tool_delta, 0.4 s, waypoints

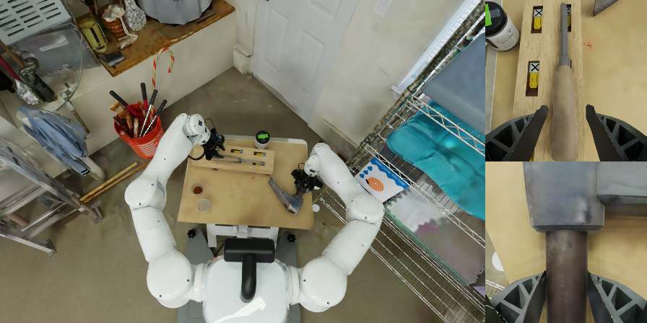R 306 1205 454, -12 97 -23, -89 0 45, 32. L -69 1072 588, 46 89 3, -10 8 -99, 43. Camera 1220, 2 89 45, 100 -2 0

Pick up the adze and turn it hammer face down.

R508498479494500501468 L500500500500500500501
